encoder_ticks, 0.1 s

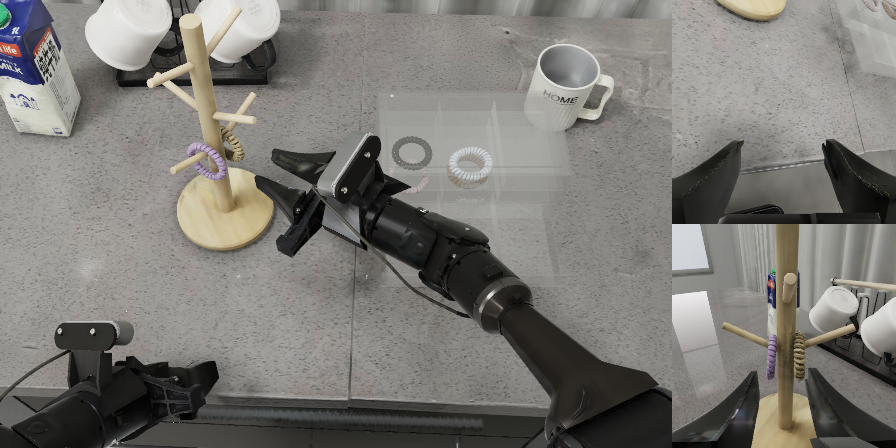R joints 24 108 -73 -56 -42 49, 422 50 164, 49 87 -6, 87 -49 -3, 36. L joints -35 51 -29 -8 23 -31, 217 140 71, 60 -44 -66, -11 -87 48, 55. Camera -7 -33 793, 50 2 -87, 4 -100 0
2321,3271,1212,1408,1571,2606,36,1655,2628,1713,1960,2310,1699,55

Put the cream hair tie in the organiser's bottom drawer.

2319,3278,1212,1400,1570,2610,36,1652,2664,1715,1967,2309,1684,56
